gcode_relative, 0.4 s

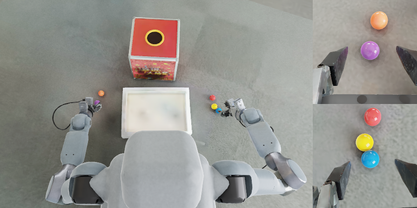R 437 -416 93, 43 21 -88, 44 -90 0, 64. L 494 398 91, 64 1 -76, 0 -100 -1, 66. Camera 1 8 1490, 32 0 -95, -1 -100 0

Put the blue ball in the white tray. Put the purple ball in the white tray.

T1 G91 G1 X1.4 Y0.4 Z-5.9 A0.0 B0.0 C0.0 S65.1
T2 G91 G1 X2.5 Y-1.3 Z-7.2 A-0.1 B0.0 C0.0 S66.5
